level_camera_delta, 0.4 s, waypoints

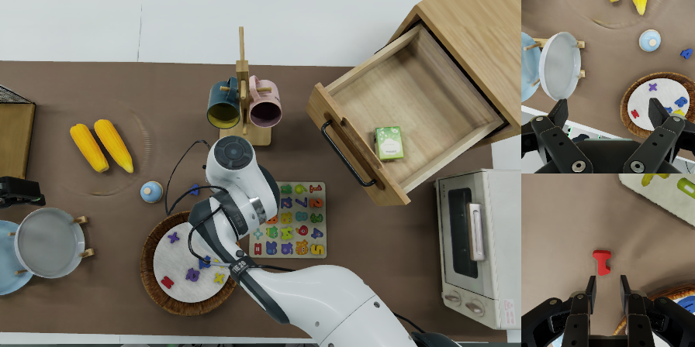R -122 814 68, -22 97 -13, 42 -2 -91, 30. L -433 504 10, -1 100 -10, 94 4 34, 87. Camera 859, 0 99 15, 100 0 0

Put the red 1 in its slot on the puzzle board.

R497530504502500502499 L500500500500500500501
